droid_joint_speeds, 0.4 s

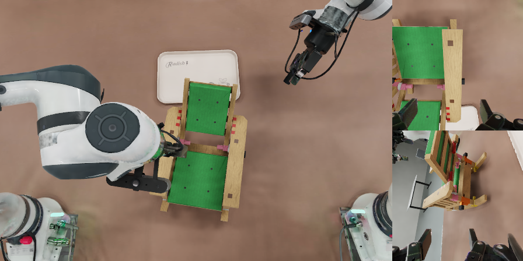R joints -7 22 17 -114 40 86 -74, 374 -260 219, -71 57 -42, 53 2 -85, 55. L joints -71 -24 -6 -142 10 123 108, 142 116 308, 21 -3 -98, 17 99 0, 84. Camera -82 7 1034, 35 2 -94, -1 -100 -2

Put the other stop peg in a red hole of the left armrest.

done
